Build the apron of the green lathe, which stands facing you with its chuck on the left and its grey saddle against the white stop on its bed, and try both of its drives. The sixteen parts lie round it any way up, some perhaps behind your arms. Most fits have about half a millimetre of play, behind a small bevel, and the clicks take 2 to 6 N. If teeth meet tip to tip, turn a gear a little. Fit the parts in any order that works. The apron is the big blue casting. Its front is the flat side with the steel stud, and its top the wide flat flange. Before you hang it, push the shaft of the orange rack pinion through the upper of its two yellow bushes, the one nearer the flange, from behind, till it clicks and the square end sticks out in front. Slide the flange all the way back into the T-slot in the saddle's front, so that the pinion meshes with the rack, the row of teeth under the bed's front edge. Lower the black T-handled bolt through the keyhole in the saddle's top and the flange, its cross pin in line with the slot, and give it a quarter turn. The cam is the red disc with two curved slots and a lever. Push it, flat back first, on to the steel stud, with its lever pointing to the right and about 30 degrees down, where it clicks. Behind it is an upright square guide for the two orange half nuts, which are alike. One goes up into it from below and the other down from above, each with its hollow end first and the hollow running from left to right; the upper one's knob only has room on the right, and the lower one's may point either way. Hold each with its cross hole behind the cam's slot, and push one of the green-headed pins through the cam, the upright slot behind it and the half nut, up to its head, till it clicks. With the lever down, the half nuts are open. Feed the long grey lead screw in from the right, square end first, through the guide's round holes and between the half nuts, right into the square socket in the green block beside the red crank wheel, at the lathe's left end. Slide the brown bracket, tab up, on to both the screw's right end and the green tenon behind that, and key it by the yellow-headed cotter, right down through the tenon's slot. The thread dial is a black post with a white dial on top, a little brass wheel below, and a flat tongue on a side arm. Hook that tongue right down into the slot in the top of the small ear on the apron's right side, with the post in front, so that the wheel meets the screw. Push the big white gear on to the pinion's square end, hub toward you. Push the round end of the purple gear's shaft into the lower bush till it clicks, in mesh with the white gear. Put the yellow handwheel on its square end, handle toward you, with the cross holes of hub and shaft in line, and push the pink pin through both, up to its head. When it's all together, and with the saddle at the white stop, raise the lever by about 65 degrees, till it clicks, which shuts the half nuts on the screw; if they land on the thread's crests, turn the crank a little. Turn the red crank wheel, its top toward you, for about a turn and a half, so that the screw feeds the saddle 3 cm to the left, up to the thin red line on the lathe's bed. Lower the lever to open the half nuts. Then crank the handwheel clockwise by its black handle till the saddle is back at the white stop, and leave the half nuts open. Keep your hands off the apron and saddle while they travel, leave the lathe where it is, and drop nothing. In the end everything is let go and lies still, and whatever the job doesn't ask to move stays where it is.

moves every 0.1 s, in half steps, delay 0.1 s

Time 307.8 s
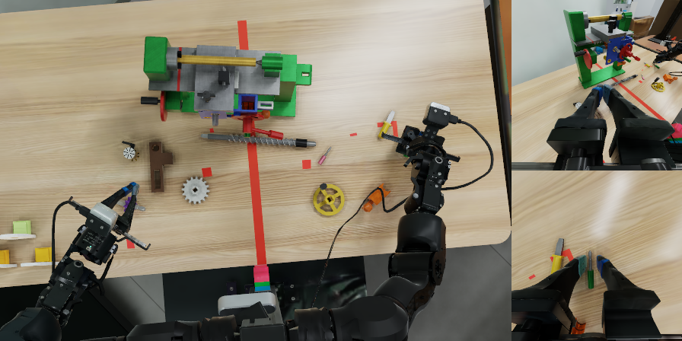C585 R587863303504588547595512470005e569791231 L447810268554529579583496445000e412752196

R494502501500498500495
R494502499
R494502501
R494502501
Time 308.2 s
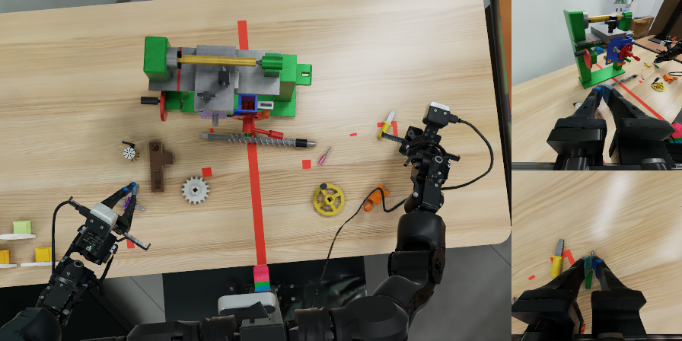C585 R587863303504588547595511471000e569790232 L447810268554529579583496445000e412752196

R494502501
hold
hold
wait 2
R500502500500500500515
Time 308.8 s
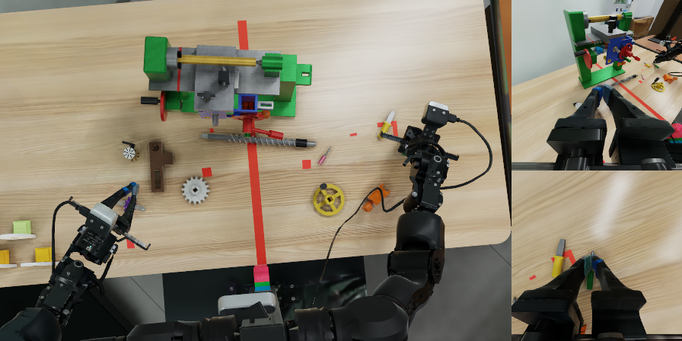C585 R587863304504588547595511471000e569791232 L447810268554529579583496445000e412752196

R500502500500500500515
R500500498500500500511
hold
R504496502
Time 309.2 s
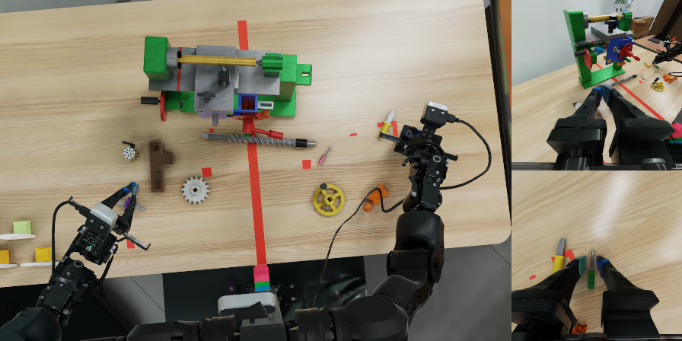C585 R586864304503588547595512471014e568791232 L447810268554529579583496445000e412752196

hold
hold
R501480488
R502462476498502500500
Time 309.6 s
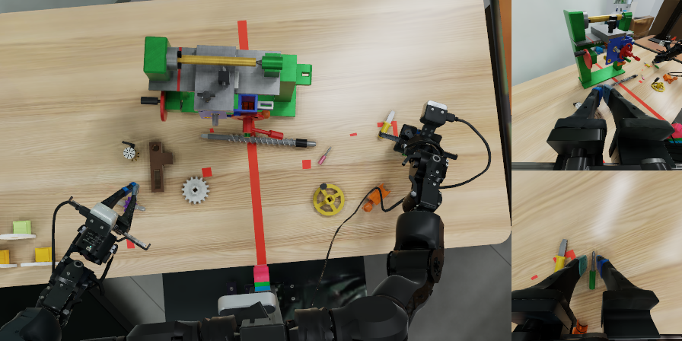C585 R586863303503588547595512471014e569791231 L447810268554529579583496445000e412752196

R502450476
R498448480
R497468488
R500488496
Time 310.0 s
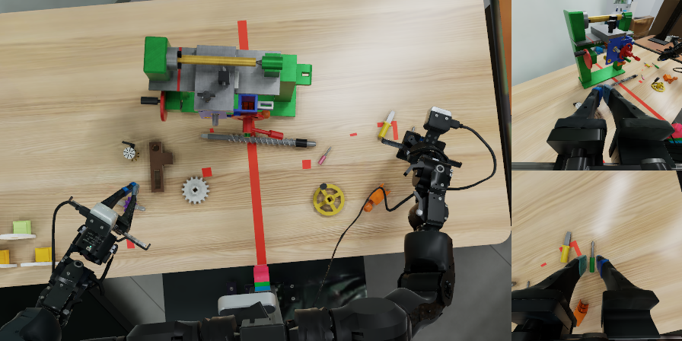C585 R585854299503588547595511471014e574791222 L447810268554529579583496445000e412752196

hold
hold
hold
R500500502504506500500
R498502504506512499500
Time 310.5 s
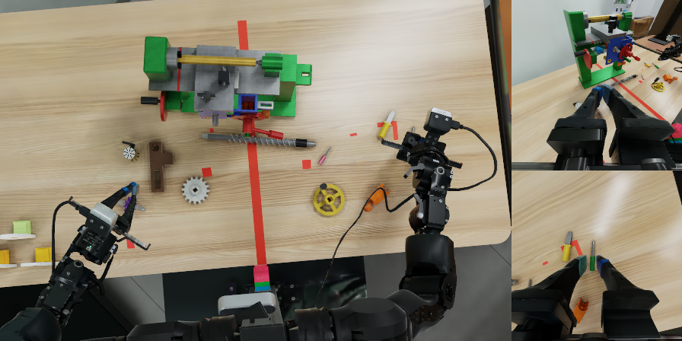C585 R586854298505588547595511470014e574792221 L447810268554529579583496445000e412752196

R496502504504510498500
R490502501
R496500502
hold
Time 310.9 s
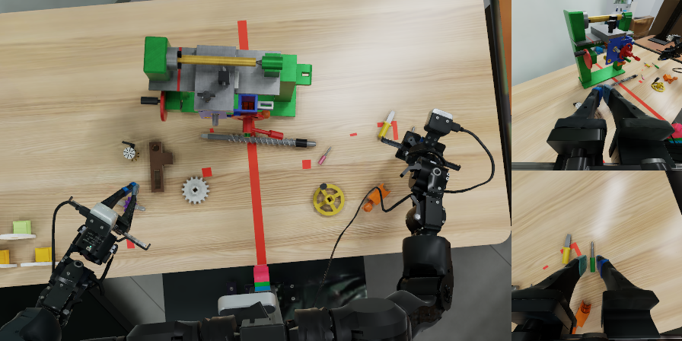C585 R586854299507587548593511466014e573792220 L447810268554529579583496445000e412752196

hold
hold
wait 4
R501514508
R502526516498498502500
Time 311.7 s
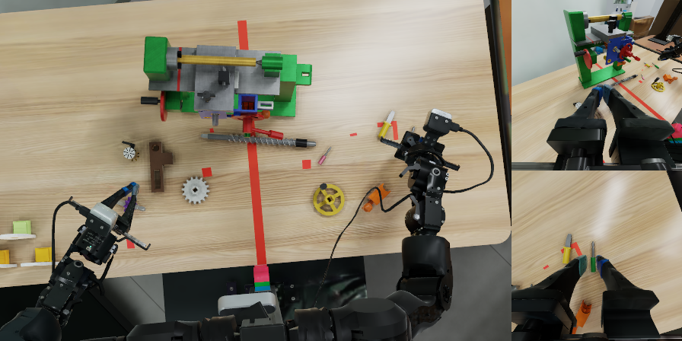C585 R586855299507587549593511466014e572792221 L447810268554529579583496445000e412752196

R500530516
R501518510
R499516506
R501516506
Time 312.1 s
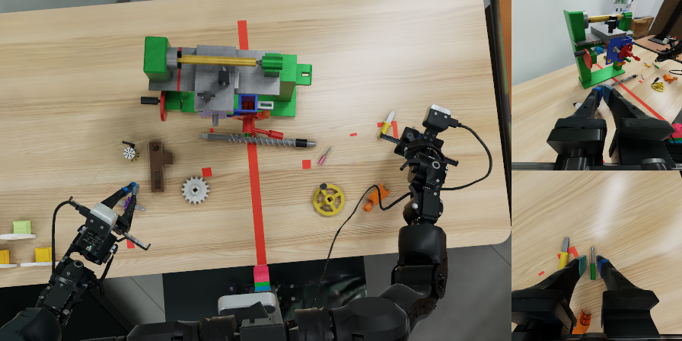C585 R586859302506588548593512466014e570792226 L447810268554529579583496445000e412752196

R499516506
R501512506
R501512506
R501512506
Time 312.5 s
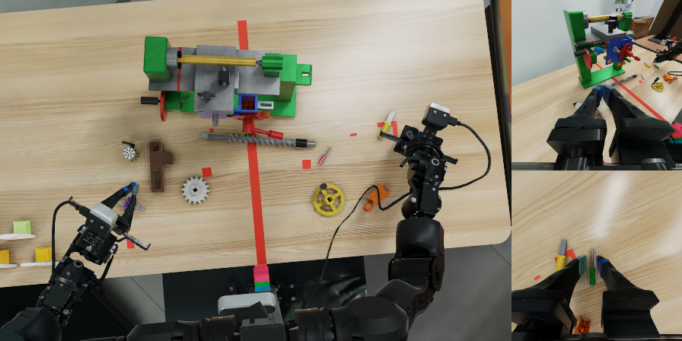C585 R587862303506588548593512466014e569792229 L447810268554529579583496445000e412752196

R499512506
R500508504498500500486
R500504500498500500486
R498502500500500500495
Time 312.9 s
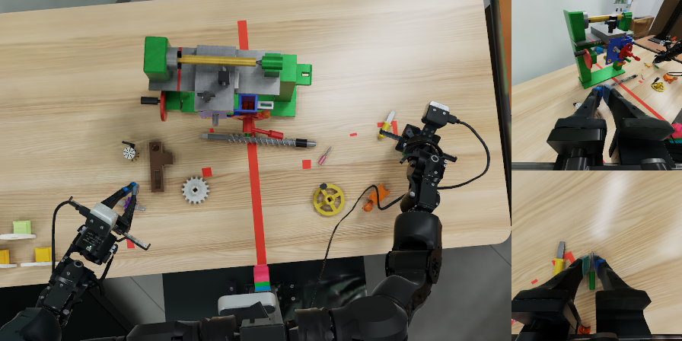C585 R587864304507588547593512465005e568791232 L447810268554529579583496445000e412752196

R498500500
R498500500
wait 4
R506470501502500498496
R512440501504502498496
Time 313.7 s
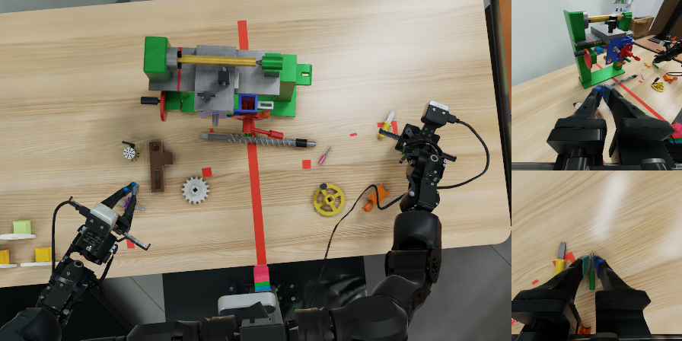C585 R586862304506588547593512466005e569791231 L447810268554529579583496445000e412752196

R517446506506504499496
R531452515515506495496
R540452518521510494496
R548450519523512492496
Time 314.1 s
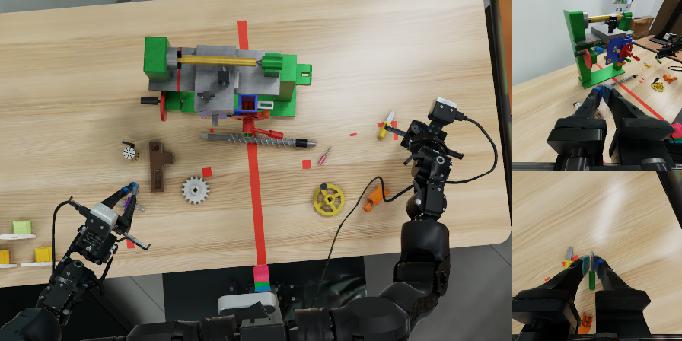C585 R590852306510583554592513464005e572791226 L447810268554529579583496445000e412752196

R546446521525510493496
R540442520527508495496
R538444518525508494496
R534440520525508494496
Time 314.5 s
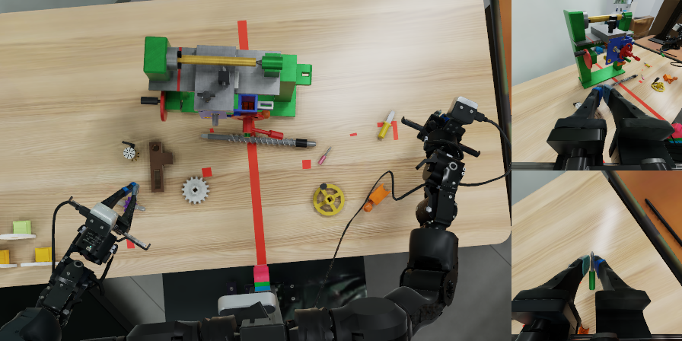C585 R598841311516572567591516461005e574791223 L447810268554529579583496445000e412752196

R530434521527506495496
R528434519527506495496
R522434516526504497496
R514430518528502497496
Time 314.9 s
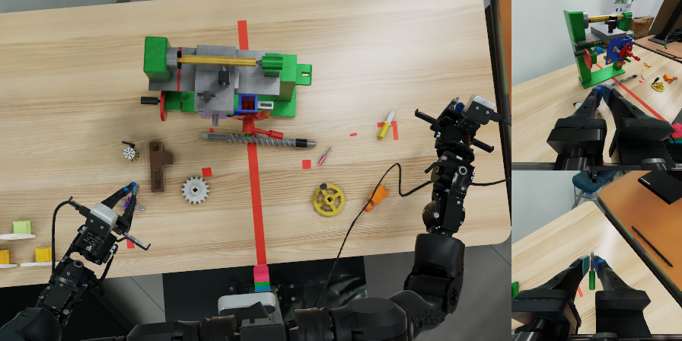C585 R602829314521559578590520461005e576790220 L447810268554529579583496445000e412752196

R514432518526502497496
R482444516522492498496
R456454518520484500496
R452466513516486502496
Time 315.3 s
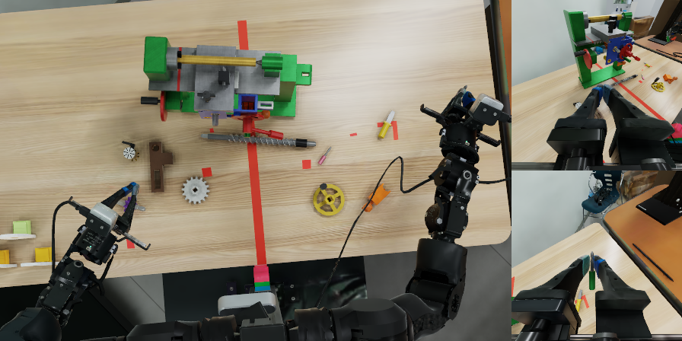C585 R599817318517545588592525469005e576791218 L447810268554529579583496445000e412752196

R447496507504486500496
R436520499496482500496
R426530498492478499496
R448522499494484501496
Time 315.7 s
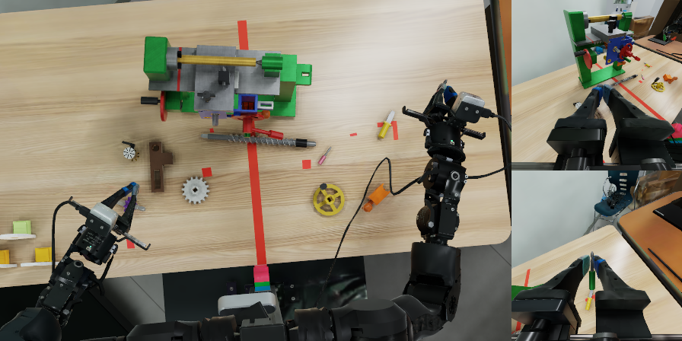C585 R589817319509544589594525478005e575792217 L447810268554529579583496445000e412752196

R452520497494486499496
R442526494492484499496
R427534490490480501496
R450524493494486501496
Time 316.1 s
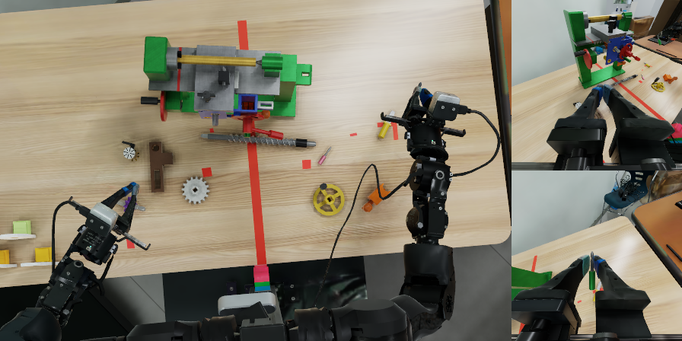C585 R576823318498549587596524489005e574793217 L447810268554529579583496445000e412752196

R453522491494486499496
R443526488494484499496
R425534484492480501496
R449524487494486501496
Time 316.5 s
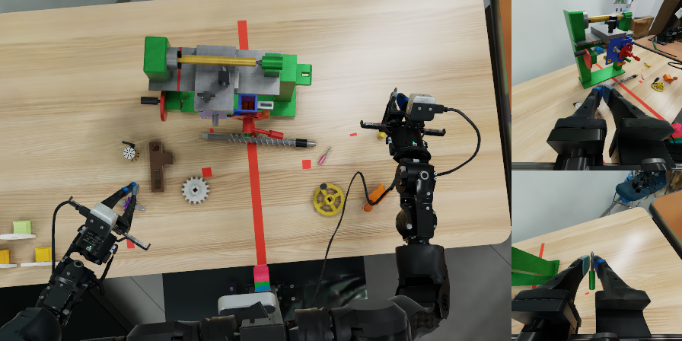C585 R567827317490552585597524497005e572794216 L447810268554529579583496445000e412752196

R453520487494486501496
R444524482492484501496
R428530477492480501496
R450520483494486501496
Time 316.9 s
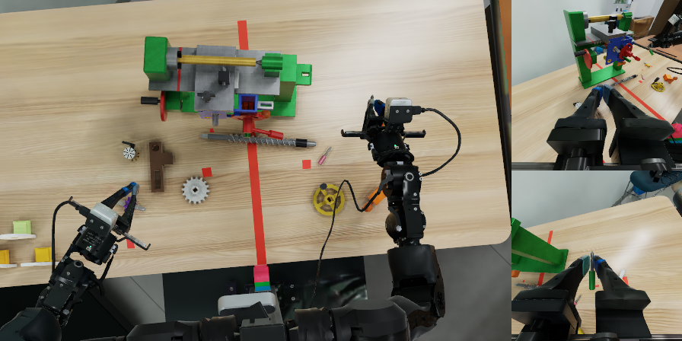C585 R556832314481556581597524506005e571795216 L447810268554529579583496445000e412752196

R454518481494486501496
R444520478494484501496
R429526471492480503496e479512494
R450520479494486501496
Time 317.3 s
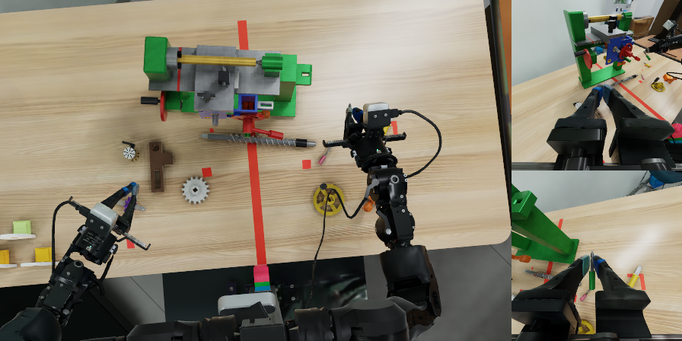C585 R544837309470560574595526517005e569796215 L447810268554529579583496445000e412752196

R454516479496488504496
R447516472494484501496
R431522463492480503496
R452514475496486504496
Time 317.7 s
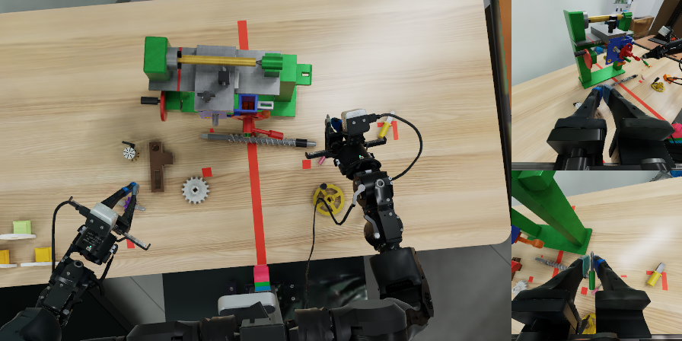C585 R533840304462562569593528526005e566797214 L447810268554529579583496445000e412752196

R456514473496488504496
R447516466494484501496
R432518459492480503496
R453512471494486503496
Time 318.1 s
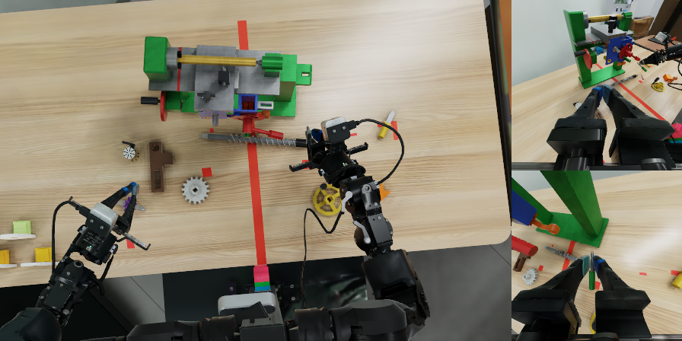C585 R523843298454564562589531534005e564798213 L447810268554529579583496445000e412752196

R457510471496488504496
R450512463494486503496
R435514451491480505496
R455510467496486504496
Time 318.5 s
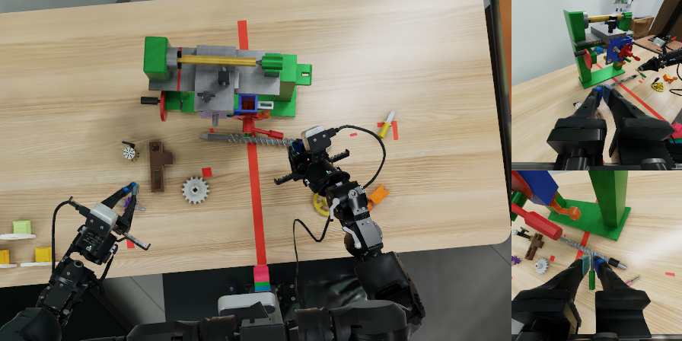C585 R513845291447565554584534541005e563799212 L447810268554529579583496445000e412752196

R459508468496488504496 L512506501494498495527
R452510459493486505496 L524512502491496491527
R439512447491482509496 L532514503489496487519
R460510464493488505496 L524508504493498489500
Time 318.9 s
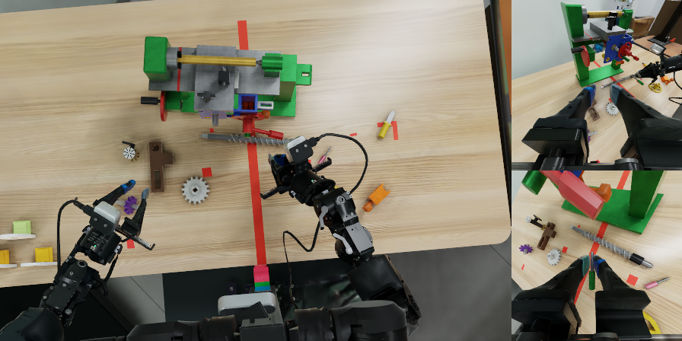C585 R504847284440565546579539548005e561800211 L451812268554531578584489446026e412754195

R461508466489494511496 L529512507491496487500
R452508457484494516496 L542520506486494482500
R450508455484494516496 L546518505486494482500
R465506468482502522496 L550520507484494480500
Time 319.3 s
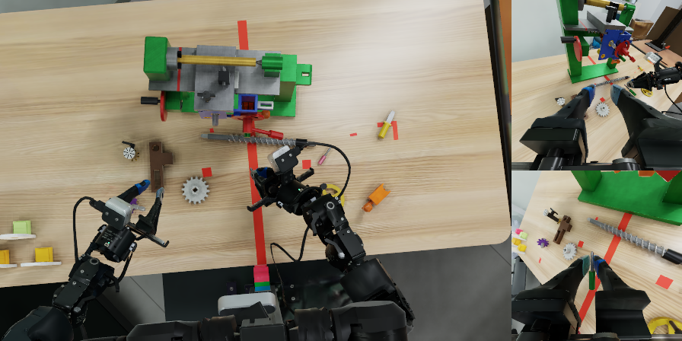C585 R497847278433563539573548548005e558800209 L456815269555533577584478450026e413759195

R476498481481512528496 L557528508478492476500
R489496493481516530496 L566532507475492473500
R492496497481518530496 L566532507477492473500
R497494508481522528496 L565530509477492473500
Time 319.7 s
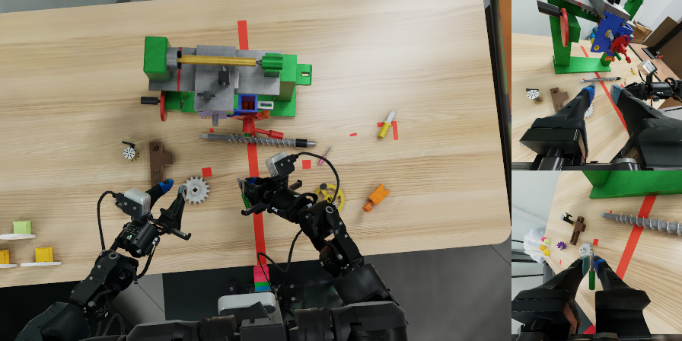C585 R492846274424553536564567536005e556801207 L467821270556536575581457460026e416768195

R499492510481522528496 L566534507475492473500
R514486536487524525496 L557532508476490477500e539562496
R526484557490526521496 L556532506478492478500e543562492
R525488549493520513496 L537520508486492482500
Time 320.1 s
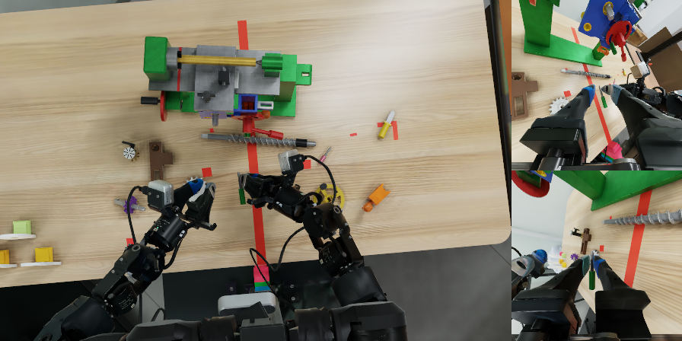C585 R493844278421543543555582519005e553801206 L480827271559539571574438473026e421779196

R519484546495514510496 L530522503485494486500
R518486540495510508496 L528520505487494489500
R520484542497510508496 L530518505487494489500e535534492
R516486536497510508496 L526514505489496491500e535532488
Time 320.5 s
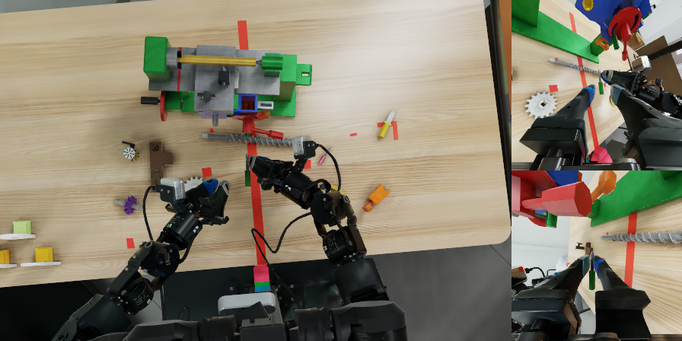C585 R497841287422539549550586511005e552802210 L487831272560540569568429482026e427786195

R513492526497508506496 L514508505495496491500
R505496511495506506496e505498509 L512512501495496493500
R498500500493504507496e504500502 L514512501493496493500
R498504496493502505496 L516508502493498493500e529520487
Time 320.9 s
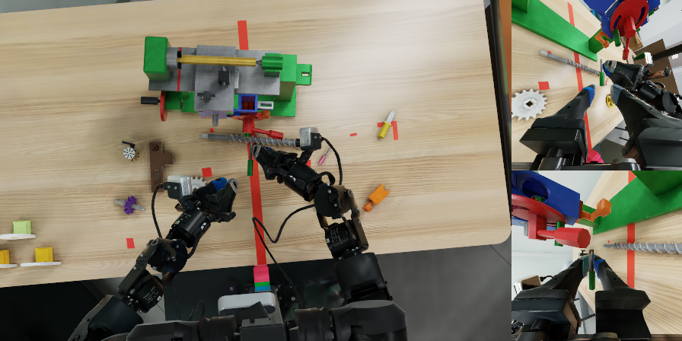C585 R498839291423536552546589507005e552802212 L490833272561540569564424487026e432790194

R500504496493502505496 L512508503494498495500e532522485
R500504496493502505496 L510508505494494495500
R500502496493504505496 L512510501492496495500
R500502498495504506496 L510508501494498495500
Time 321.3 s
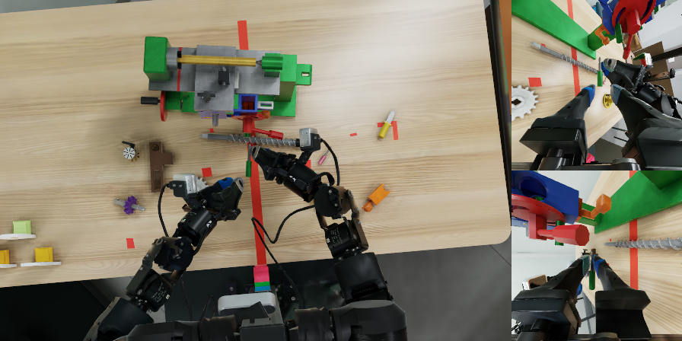C585 R498839291422535552542590503005e552802212 L493835273561541567561421492026e437794192

L504506500e519510492
Le515508491
hold
hold
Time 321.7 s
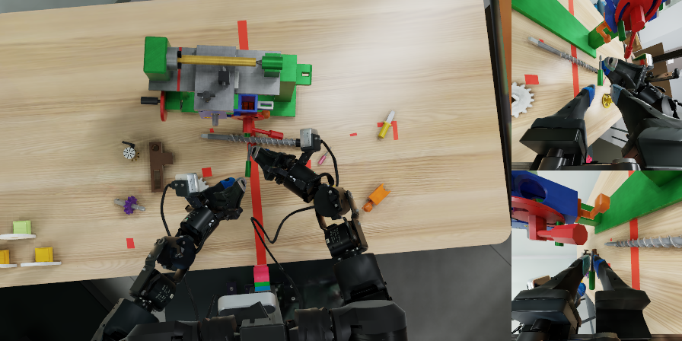C585 R498839291422534552541591502005e552802212 L494835273562541567561421493026e439795192

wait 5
L509506511
L516512520500502500500
L516512524
L510504519502504500500
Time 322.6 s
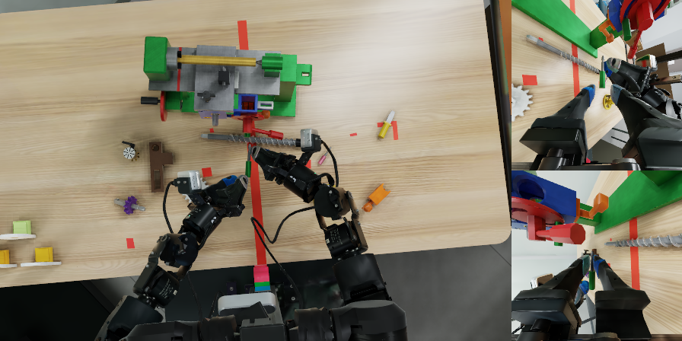C585 R498839291422534552541591502004e552802212 L495838276561541567560421494026e441797193

L511506511e524512502
L511506511e528514499
L509504513
L503506506
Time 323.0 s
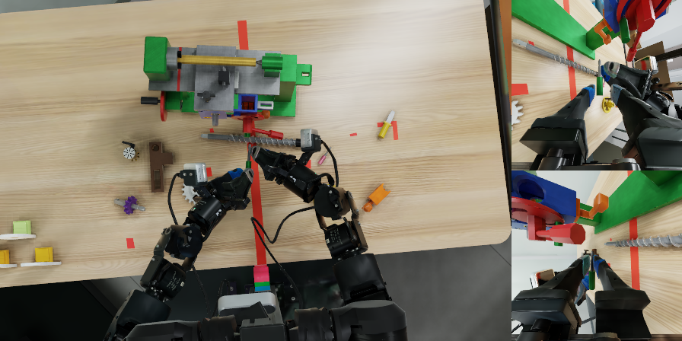C585 R498839291422534552541591502004e552802212 L497839278563541566560421492026e445799195

L505504509
L507504509
L509504511
L505502509502500500474
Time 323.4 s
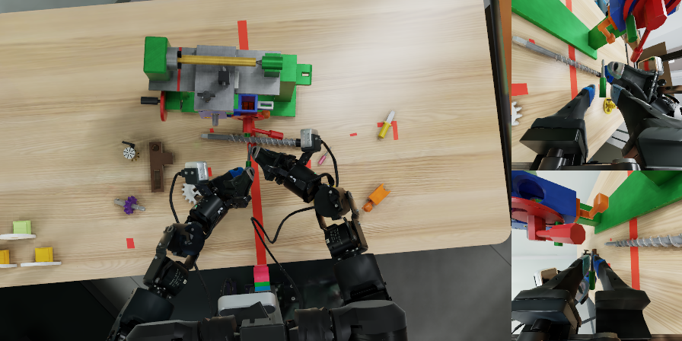C585 R498839291422534552541591502004e552802212 L498840279562542566560421493026e446799196

L504500504502502500474
L502500500500502500487
L502498500500500500490e506502497
L500498502500500500490
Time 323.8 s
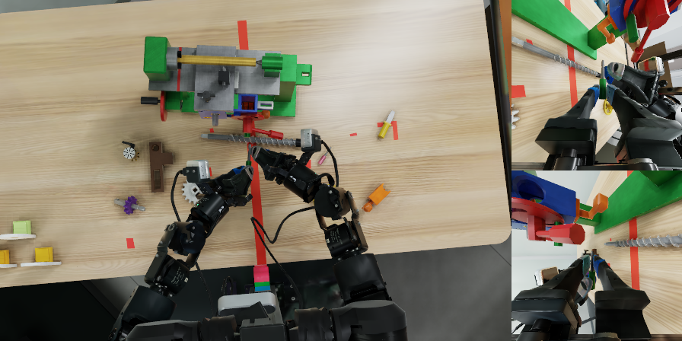C585 R498839291422534553541591501004e552802212 L499840279563541566560421492011e447800197

L502498502500500500490
hold
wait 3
R498500498500500500514
R498500498500500500509
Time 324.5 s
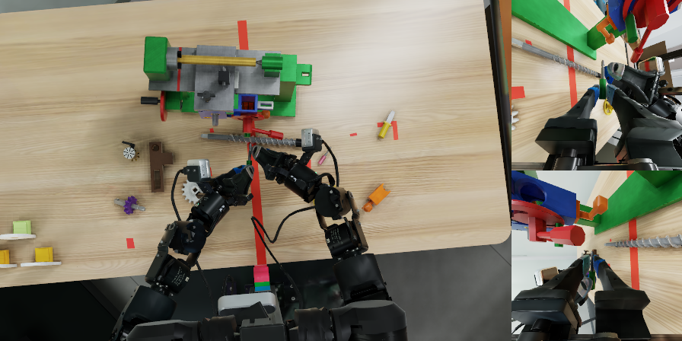C585 R498839291422534553541591501006e552802211 L499840280563541566560421492011e447800197

R498500498498500500506
hold
hold
hold
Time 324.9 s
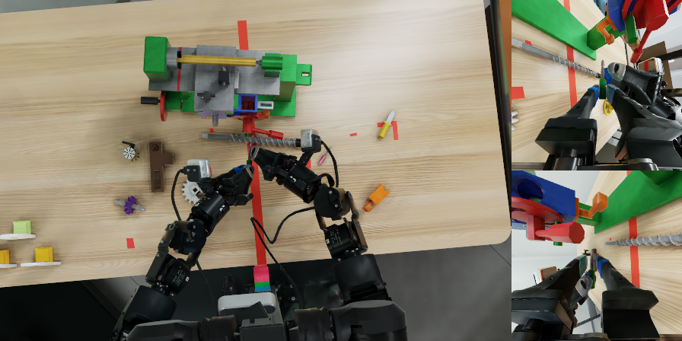C585 R498839291422534552541591501013e552802211 L499840280563541566560421492011e447800197

R513494495
R521490488
R528490487
R521494492
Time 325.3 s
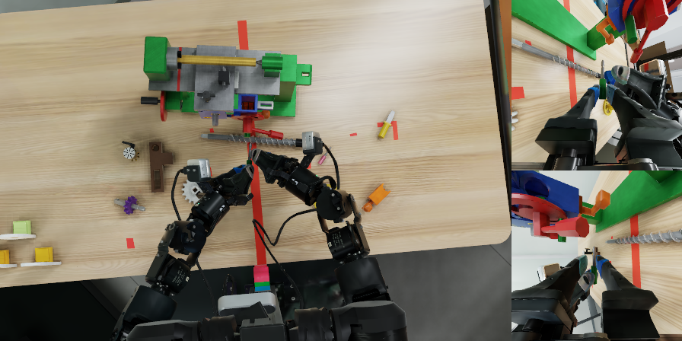C585 R499838289421534552540592501013e553802210 L499840280563541566560421492011e447800197

R517496494
R517496494e495500485
R521496494e493500485
R517492496
